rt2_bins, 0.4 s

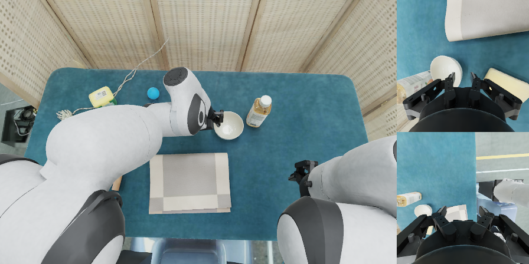R 321 -246 308, -4 2 -100, -100 1 4, 85. L 594 -37 73, 2 -34 -94, -7 94 -34, 42. Camera 256 -20 862, 36 3 -93, 10 -99 0

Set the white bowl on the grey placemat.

0 128 128 128 128 128 128 0 128 124 117 128 128 128 128
